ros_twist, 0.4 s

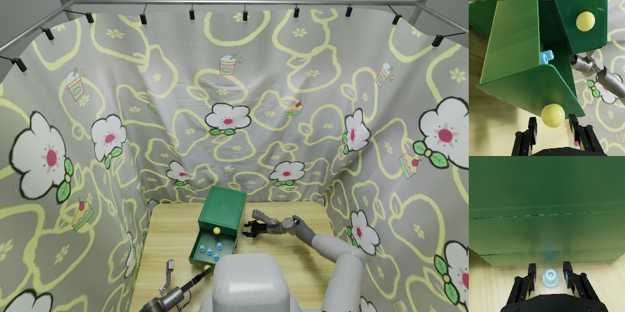R 496 -43 61, 24 81 -54, 96 -28 0, 37. L 272 145 116, 62 -76 -21, -9 -33 94, 45. Camera -81 47 1257, 68 -3 -73, -3 -100 1

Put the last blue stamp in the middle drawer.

right_twist: {linear: {x: 0.001, y: -0.001, z: -0.018}, angular: {x: 0.00, y: 0.00, z: 0.00}}
right_gripper: {position: 0.038}
left_twist: {linear: {x: 0.000, y: 0.000, z: 0.000}, angular: {x: 0.00, y: 0.00, z: 0.00}}
left_gripper: {position: 0.046}
